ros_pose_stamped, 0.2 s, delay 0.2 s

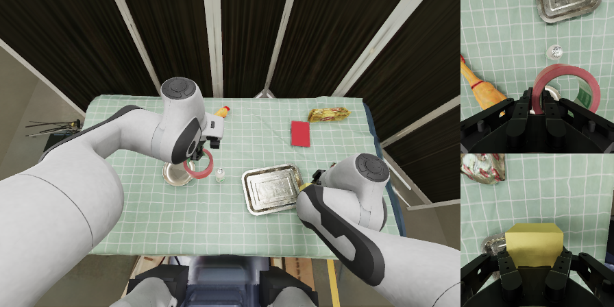R 384 -304 122, 1 -2 -100, -100 1 -1, 58. L 497 112 193, 0 -1 -100, -100 1 0, 14. Camera 228 -4 853, 37 1 -93, 6 -100 1
right_pose: {position: {x: 0.3837, y: -0.3044, z: 0.1215}, orientation: {x: 0.704, y: -0.710, z: 0.009, w: 0.003}}
right_gripper: {position: 0.0577}
left_pose: {position: {x: 0.4974, y: 0.1116, z: 0.1933}, orientation: {x: 0.704, y: -0.710, z: 0.001, w: 0.003}}
left_gripper: {position: 0.0138}

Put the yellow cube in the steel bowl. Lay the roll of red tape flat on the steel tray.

right_pose: {position: {x: 0.3675, y: -0.3393, z: 0.1227}, orientation: {x: 0.710, y: -0.704, z: 0.006, w: 0.002}}
right_gripper: {position: 0.0173}
left_pose: {position: {x: 0.4963, y: 0.0330, z: 0.1925}, orientation: {x: 0.713, y: -0.702, z: -0.001, w: 0.001}}
left_gripper: {position: 0.0000}
